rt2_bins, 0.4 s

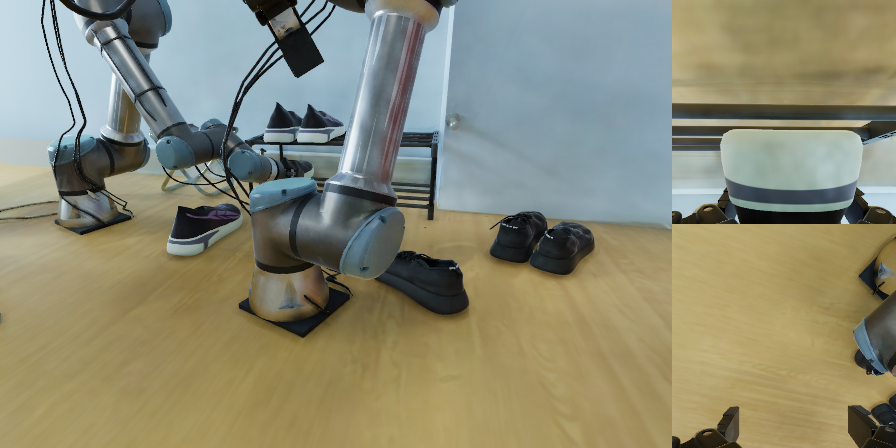R -214 -621 420, 31 -38 -87, 78 62 0, 88. L 438 3 97, 88 36 -32, -37 93 2, 86. Camera -482 -831 426, 76 53 -38, 57 -82 -1

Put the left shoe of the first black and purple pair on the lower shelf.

0 128 128 128 128 128 128 0 130 129 122 128 127 127 0
